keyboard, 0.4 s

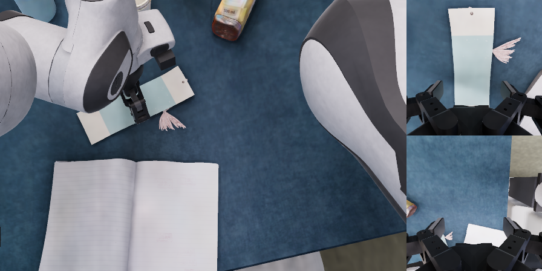R 178 551 268, 1 100 2, 20 2 -98, 85. L -133 828 383, -1 100 0, 44 0 -90, 85. Camera 878, 0 94 35, 100 0 0

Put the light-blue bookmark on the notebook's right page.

L> f23
